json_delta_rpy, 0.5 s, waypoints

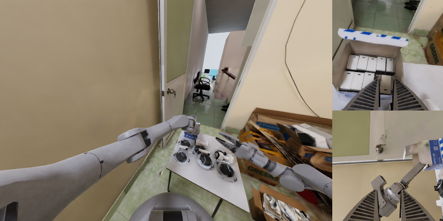R 502 -333 211, 70 71 11, 2 13 -99, 43. L 664 -225 98, 57 -38 -73, -40 -90 15, 26. Base. Camera 38 26 687, 86 1 -50, 1 -100 -1

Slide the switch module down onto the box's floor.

{"right": {"position": {"x": 0.9, "y": -0.2, "z": 0.1}, "rotation": {"roll": 0.1, "pitch": 0.0, "yaw": 0.0}, "grip": 0.38}, "left": {"position": {"x": -10.1, "y": 9.9, "z": 25.0}, "rotation": {"roll": -0.2, "pitch": -0.2, "yaw": 0.3}}}
